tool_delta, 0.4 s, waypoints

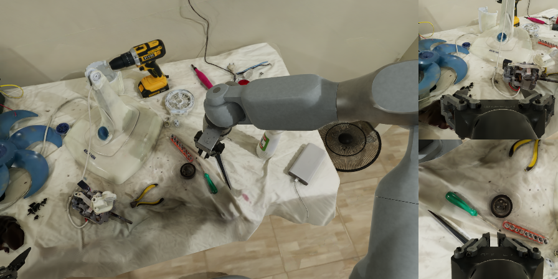R -21 792 402, -21 98 5, -86 -21 46, 14. L -473 681 114, 13 60 79, 99 1 -17, 102. Camera 846, 0 86 51, 100 0 0

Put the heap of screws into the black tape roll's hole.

R381455499521500457501
